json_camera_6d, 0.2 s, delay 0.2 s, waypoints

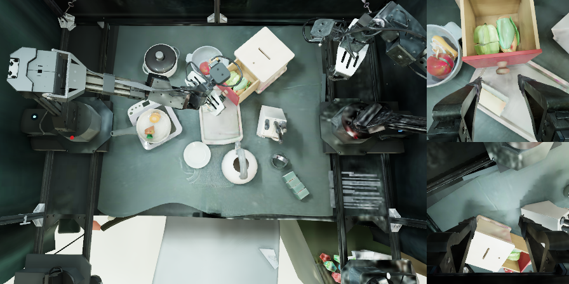R 347 -210 745, 0 18 98, -40 90 -17, 60. L 16 -167 890, 46 -25 85, 64 76 -12, 47. Camera 946, -1 -18 -98
{"right": {"position": [0.347, -0.210, 0.745], "rotation": [0.916, 0.396, -0.070, -0.402, 0.900, -0.167], "gripper": 0.060}, "left": {"position": [0.016, -0.167, 0.890], "rotation": [0.617, -0.601, -0.509, 0.639, 0.760, -0.123], "gripper": 0.047}}

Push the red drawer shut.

{"right": {"position": [0.347, -0.210, 0.745], "rotation": [0.913, 0.402, -0.067, -0.407, 0.898, -0.165], "gripper": 0.060}, "left": {"position": [0.019, -0.159, 0.893], "rotation": [0.605, -0.569, -0.557, 0.605, 0.783, -0.142], "gripper": 0.047}}
